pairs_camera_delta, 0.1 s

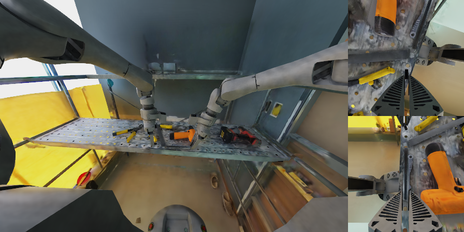R 116 191 620, -33 85 42, 9 -42 90, 18. L -138 173 628, -1 91 42, 23 41 -88, 10. Base. Camera 460, 0 -91 -42

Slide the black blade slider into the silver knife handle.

R: position x=+0 y=+0 z=+0 rotation rx=-0.1 ry=+0.1 rz=+0.0 grip=-18 | L: position x=+10 y=-1 z=+2 rotation rx=+0.1 ry=+7.1 rz=+3.3 grip=-5 | base forward=+0 left=+0 turn_left=+0.0
